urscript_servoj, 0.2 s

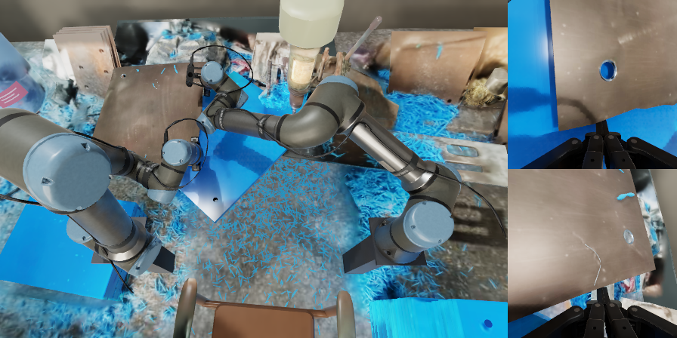R joints -31 -157 -48 -33 69 -34, 701 228 18, 58 26 -77, 81 -15 56, 1. L joints -117 -98 -151 5 102 -116, 324 224 34, 48 2 -88, 88 2 48, 1. Camera -228 -15 1005, 45 2 -89, 1 -100 -2
servoj([-0.5489, -2.7409, -0.8424, -0.5696, 1.2023, -0.5861]) # right
rq_move(253) # right
servoj([-2.0486, -1.7105, -2.6339, 0.0812, 1.7798, -2.0236]) # left
rq_move(253) # left

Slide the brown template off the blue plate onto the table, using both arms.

servoj([-0.5458, -2.7513, -0.8278, -0.5534, 1.2126, -0.5735]) # right
rq_move(255) # right
servoj([-2.0204, -1.6960, -2.6531, 0.0915, 1.7679, -1.9983]) # left
rq_move(255) # left
